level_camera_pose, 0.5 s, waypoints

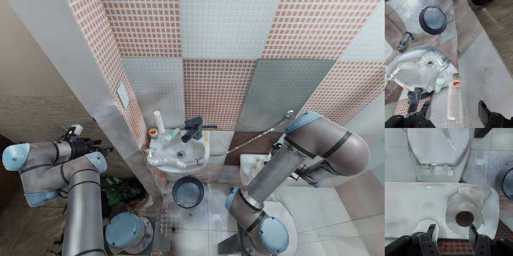R 613 1054 546, 1 98 21, -100 0 3, 55. L -410 635 411, 37 71 60, -85 0 53, 75. Camera 940, 0 78 63, 100 0 0
R653763387501598521400500503055 L398659353537571560415500553075

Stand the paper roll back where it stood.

R653763386501598521400500504054
